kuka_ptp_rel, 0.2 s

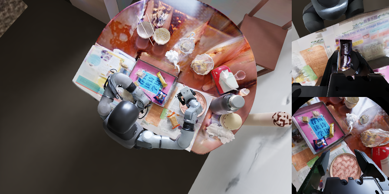R joints -79 -78 47 7 42 37 62, 349 -176 194, 36 51 -78, 89 -44 12, 63. L joints -104 31 -101 -19 -11 -11 -70, 117 8 64, -33 8 -94, 23 97 1, 29. Camera 87 -80 1320, 10 7 -99, 56 -83 0

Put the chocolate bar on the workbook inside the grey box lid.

R: GRIP(63.3)
L: PTP_REL {A1 -3.21, A2 4.11, A3 2.86, A4 -0.13, A5 -4.94, A6 -0.56, A7 -2.63}
L: GRIP(24.3)
